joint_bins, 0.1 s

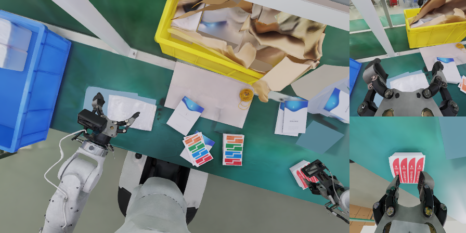R joints -2 6 -21 -91 -37 -42 44, 248 -567 58, 1 0 -100, 77 -64 0, 49. L joints 128 -78 -93 -136 79 -3 -16, 349 237 207, 94 -16 -29, -17 -98 -1, 120. Camera 408 65 782, -10 -1 -100, 28 -96 -1

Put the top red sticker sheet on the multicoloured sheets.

128 127 127 129 128 128 127 106 128 128 128 128 128 128 128 255
